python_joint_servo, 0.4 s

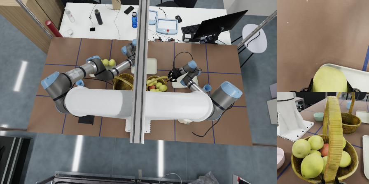R joints 52 -74 81 -13 157 -23, 410 -291 152, -28 65 -71, 92 40 1, 22. L joints -46 -167 -23 -112 -120 -65, 708 81 44, -4 6 -100, 20 -98 -6, 70. Camera -171 -12 1587, 29 2 -96, 5 -100 0
right.servo_j([0.906, -1.286, 1.416, -0.221, 2.737, -0.396])
right.gripper.move(0.022)
left.servo_j([-0.803, -2.910, -0.394, -1.957, -2.091, -1.139])
left.gripper.move(0.070)

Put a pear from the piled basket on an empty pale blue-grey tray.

right.gripper.move(0.000)
left.servo_j([-0.800, -2.915, -0.383, -1.966, -2.089, -1.143])
left.gripper.move(0.087)
